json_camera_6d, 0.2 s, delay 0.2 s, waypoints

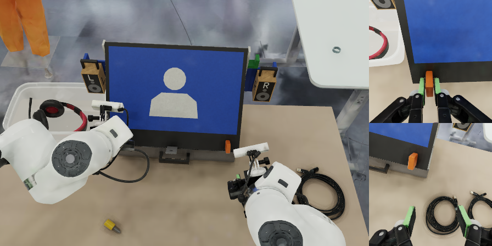R 181 139 877, 6 -16 99, 97 -22 -9, 67. L -196 54 957, 3 -5 100, 100 6 -3, 14. Camera 1009, 0 -58 -82
{"right": {"position": [0.181, 0.139, 0.877], "rotation": [-0.233, -0.962, -0.141, 0.971, -0.221, -0.094], "gripper": 0.067}, "left": {"position": [-0.196, 0.054, 0.957], "rotation": [0.055, -0.997, -0.049, 0.998, 0.056, -0.030], "gripper": 0.014}}

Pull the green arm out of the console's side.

{"right": {"position": [0.235, 0.126, 0.853], "rotation": [-0.060, -0.997, -0.057, 0.997, -0.057, -0.051], "gripper": 0.063}, "left": {"position": [-0.194, 0.037, 1.017], "rotation": [0.053, -0.994, -0.099, 0.998, 0.057, -0.029], "gripper": 0.000}}
